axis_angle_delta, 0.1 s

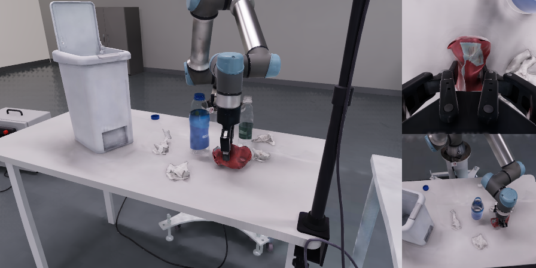R 439 503 43, 0 -1 -100, -77 -64 1, 35. Camera 1030 1127 484, -56 -72 -40, -79 61 0

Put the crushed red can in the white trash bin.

position: 2.7 -1.7 5.5; rotation: 0.05 -0.23 0.97 3.1; gripper: 1.5
